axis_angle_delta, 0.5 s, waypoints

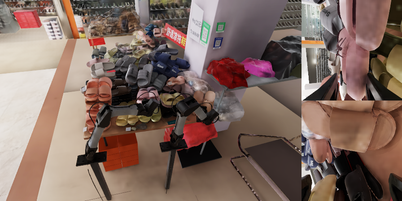R 223 -595 123, 95 -6 -30, -30 8 -95, 98. L 277 -138 260, 97 -3 -22, -23 -12 -97, 36. Camera -690 -4 1072, 76 -14 -64, -18 -98 0

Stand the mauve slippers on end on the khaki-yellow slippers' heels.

right position: 0.0 0.0 0.0; rotation: -0.18 -0.83 0.54 0.1; gripper: 9.8
left position: 0.8 0.6 -1.3; rotation: 0.81 0.58 -0.10 2.8; gripper: 0.0
